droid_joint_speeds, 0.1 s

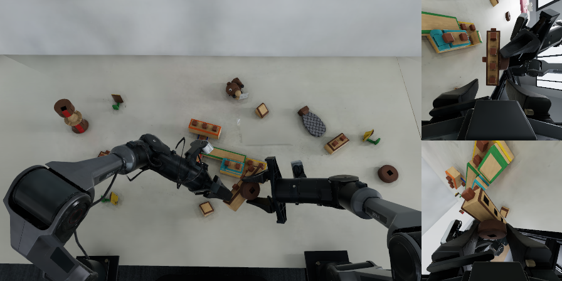R joints 7 89 -21 89 54 -8, 203 -94 112, 16 82 -55, -81 -21 -55, 51. L joints -31 106 -51 -73 57 58, 195 -20 114, -27 -76 -59, -43 -45 78, 55. Camera 2 2 849, 42 1 -91, 1 -100 0

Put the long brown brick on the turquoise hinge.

[-0.02, 0.00, -0.01, -0.02, 0.01, 0.01, 0.90, 0.00, 0.00, 0.00, 0.00, 0.00, 0.00, 0.44]
